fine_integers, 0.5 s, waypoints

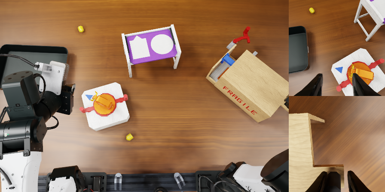R 236 -472 121, 19 -16 -97, -73 -68 -3, 26. L 268 240 249, 69 -18 -71, -25 -97 0, 36. Camera 29 22 903, 30 0 -95, -1 -100 0
23593,-47210,12100,27949,-12248,3633,2570,26802,24003,24950,27941,-3534,11596,3567

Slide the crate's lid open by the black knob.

19245,-51880,13036,27883,-11568,3926,2538,26807,23993,24953,27940,-3534,11596,3632
